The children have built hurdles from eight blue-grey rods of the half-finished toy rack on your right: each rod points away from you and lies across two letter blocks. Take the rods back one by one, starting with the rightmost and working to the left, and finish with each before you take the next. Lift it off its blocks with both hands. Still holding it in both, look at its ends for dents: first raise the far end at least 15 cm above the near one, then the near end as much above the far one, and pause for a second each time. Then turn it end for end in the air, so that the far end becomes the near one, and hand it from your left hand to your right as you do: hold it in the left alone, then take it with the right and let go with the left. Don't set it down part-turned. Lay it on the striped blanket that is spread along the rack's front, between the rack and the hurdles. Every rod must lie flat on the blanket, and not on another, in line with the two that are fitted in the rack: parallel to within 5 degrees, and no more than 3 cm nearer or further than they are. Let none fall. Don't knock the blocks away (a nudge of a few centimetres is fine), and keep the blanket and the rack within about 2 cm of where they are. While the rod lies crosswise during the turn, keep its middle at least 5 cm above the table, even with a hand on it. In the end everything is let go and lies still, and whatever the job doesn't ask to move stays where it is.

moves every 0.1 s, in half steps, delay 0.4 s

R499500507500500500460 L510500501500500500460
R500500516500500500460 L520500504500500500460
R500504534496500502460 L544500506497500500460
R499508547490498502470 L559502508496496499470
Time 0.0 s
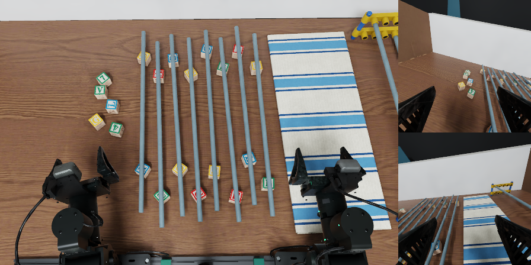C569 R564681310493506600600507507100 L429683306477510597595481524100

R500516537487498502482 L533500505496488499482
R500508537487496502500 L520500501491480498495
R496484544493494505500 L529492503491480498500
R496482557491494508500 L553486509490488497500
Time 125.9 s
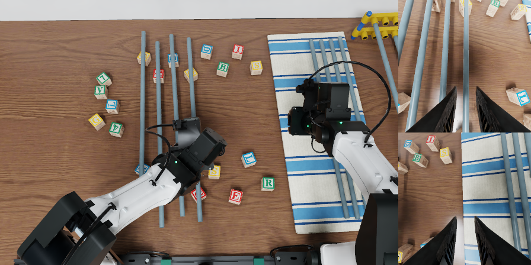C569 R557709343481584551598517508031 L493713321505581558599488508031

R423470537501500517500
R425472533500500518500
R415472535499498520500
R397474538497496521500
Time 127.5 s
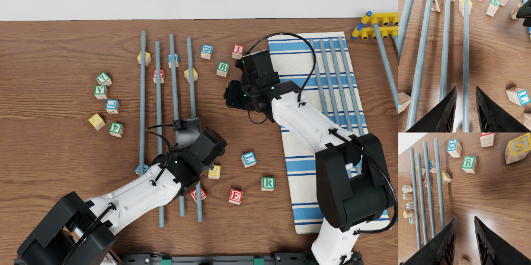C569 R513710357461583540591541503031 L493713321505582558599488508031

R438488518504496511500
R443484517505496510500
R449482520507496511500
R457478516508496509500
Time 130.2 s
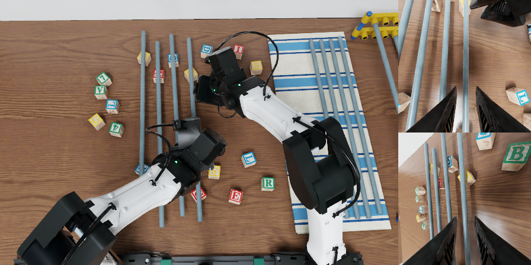C569 R496713361453579539587549505031 L493713321505582558599488508031

R485528511 L485554508492502509500
R492518506 L485546503492502509500
R494512508 L486542501494502508500
R494510508 L487540502495502506500
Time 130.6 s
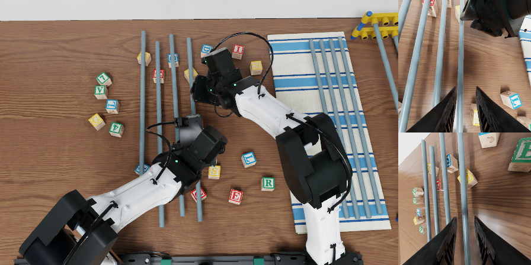C569 R493718363453579539587549505031 L495713324509579561598483508031

R492512509 L487542502494502508500
R493516505 L484544500494502508500
R496512505 L486538498494502508500
R497510503 L486536498494502508500
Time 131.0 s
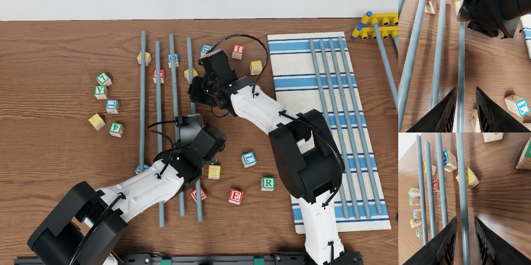C569 R491721365452579539587550505031 L496716326509579561598483508031

R498508506 L486538498494500508500
R499506504 L487536497494500508500
R500506503 L487530497495500506500
R502504501 L487526497495500506500
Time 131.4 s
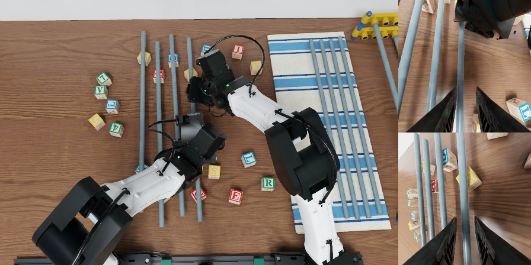C569 R490723365452579538587550505031 L496717327509579560598484507031

R502504501 L487526497495500506500
R502504501 L487526497495500506500
R504504501 L490522497496502505500
R503502500 L491516495
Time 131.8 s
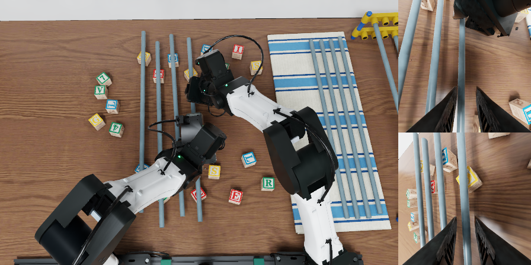C569 R490723366452579538587550505031 L495718327508580560598484508031

L492512494
L492514491
L495510493
L497506495
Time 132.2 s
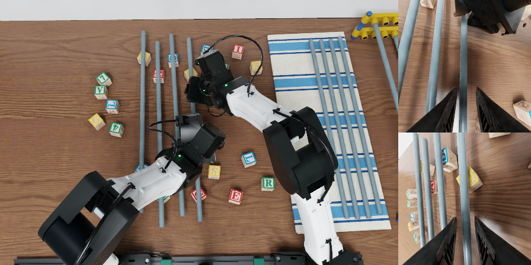C569 R489723366452579538586550505031 L495720328507580559599485508031

hold
hold
hold
hold
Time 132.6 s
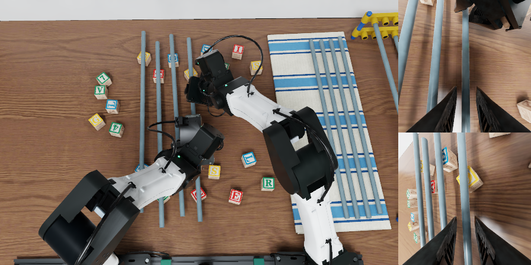C569 R489723366452579538586550505031 L494722327507581558599487507031

R501502498498500499469 L502498501500500500469
R501502498498500499469 L502498501500500500469
R500500500500500500489 L502498501500500500489
R500500500500500500488 L502498501500500500489
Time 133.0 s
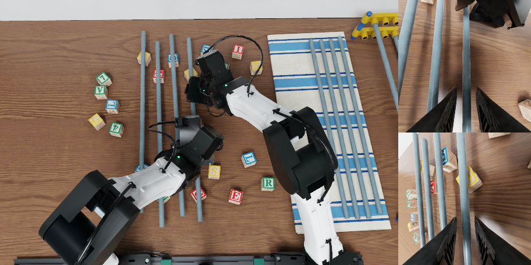C569 R490723366452579539587550505031 L494722326506581558599487507031

R501502498498500499488 L502498501500500500489
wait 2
R500490500 L502488501
R500480500 L502478501
R499448502504500501490 L502452501504500501490
R500418503509500502490 L502426504510500501490
R503378505521504503490 L503402508524502500490
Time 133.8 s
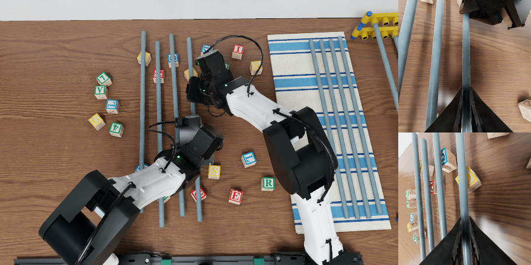C569 R490723366453579539587549505012 L494722326507581558599487507012

R511338515537506503490 L506384518538504498490
R514360517534506503490 L505402522535502499490
R518364507536506501490 L507410514537504500490
R518372497536508501490 L508416506535504499490
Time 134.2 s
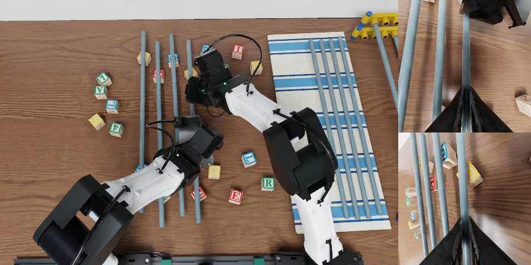C569 R489720364454581537587549504012 L493718324506583556599488507012

R518368492538508501490 L507416504540506500490
R518366492538508501490 L505414504540506500490
R515396489530506502490 L503432503533504499490
R513426488521506503490 L504452498523504501490
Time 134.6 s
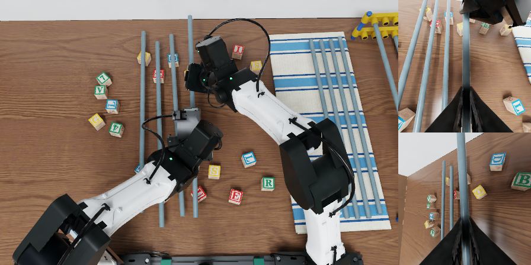C569 R490700367454572551587548510012 L493705328507572569599488502012

R510458488511504502490 L504470495514504499490
R508472488507502501490 L505478494508502499490
R508476488507502501490 L505480494508502499490
R508476488506502502490 L505480494508502499490
